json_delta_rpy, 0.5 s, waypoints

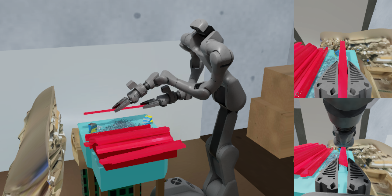R 342 -130 108, 99 2 -15, 2 -100 0, 38. L 539 -124 114, 86 2 -51, 2 -100 -1, 39. Camera 992 1679 865, -33 -88 -34, -94 35 0

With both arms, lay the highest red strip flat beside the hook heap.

{"right": {"position": {"x": 3.6, "y": -52.9, "z": -25.6}, "rotation": {"roll": 0.3, "pitch": -0.4, "yaw": -6.1}, "grip": 0.00}, "left": {"position": {"x": 0.9, "y": -73.6, "z": -29.0}, "rotation": {"roll": -0.4, "pitch": -0.3, "yaw": -5.9}, "grip": 0.00}}
